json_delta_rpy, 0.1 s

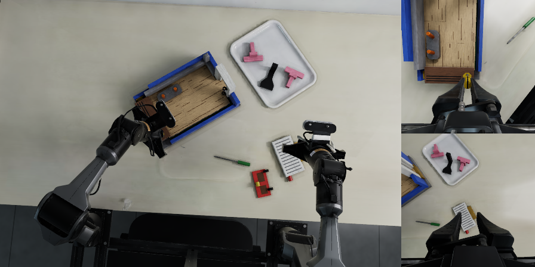R 285 -319 164, 42 0 -91, -4 -100 -1, 35. L 295 114 100, 15 -23 -96, -82 -57 1, 14. Camera 127 -26 1315, 14 1 -99, 7 -100 0

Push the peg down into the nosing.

{"right": {"position": {"x": 0.6, "y": 0.0, "z": -0.1}, "rotation": {"roll": 0.3, "pitch": 0.1, "yaw": 0.0}}, "left": {"position": {"x": -0.5, "y": 0.2, "z": -0.4}, "rotation": {"roll": 0.2, "pitch": 0.0, "yaw": 0.0}, "grip": 0.00}}
